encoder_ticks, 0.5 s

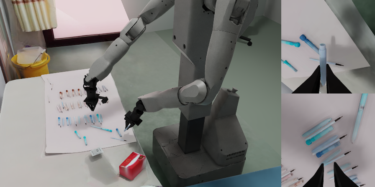R joints -39 -24 68 40 55 28 48, 596 -246 100, 0 -1 -100, 59 81 -1, 16. L joints 22 20 -79 -67 -58 19 32, 431 -29 68, 41 -19 -89, -61 67 -42, 10. Torso joints -275. Base. Camera 833 1341 1298, -28 -78 -56, -94 34 0
1610,1775,2825,2507,2670,2370,2592,16,2303,2278,1152,1281,1387,2263,2414,10,-275,0,0,2048

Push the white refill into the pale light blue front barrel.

1621,1791,2824,2537,2670,2333,2616,17,2213,2332,1215,1245,1377,2377,2179,5,-275,0,0,2048
